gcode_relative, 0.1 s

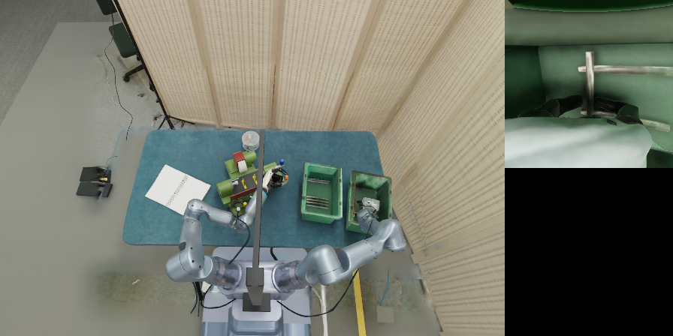R 347 -532 25, -34 6 -94, 92 -20 -34, 15, tips 0 106 102, -20 122 130, -26 79 87, -42 75 79, -59 69 78. L 441 -129 235, 16 -99 0, 99 16 0, 22, tips 2 93 115, 21 118 144, 30 69 105, 44 68 91, 58 62 77. Camera -152 -7 1407, 48 3 -88, 3 -100 -2

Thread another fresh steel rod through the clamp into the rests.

T1 G91 G1 X-0.4 Y-0.2 Z-2.2 A0.0 B0.0 C0.0 S21.3
T2 G91 G1 X0.0 Y0.0 Z0.0 A0.0 B0.0 C0.0 S0.0
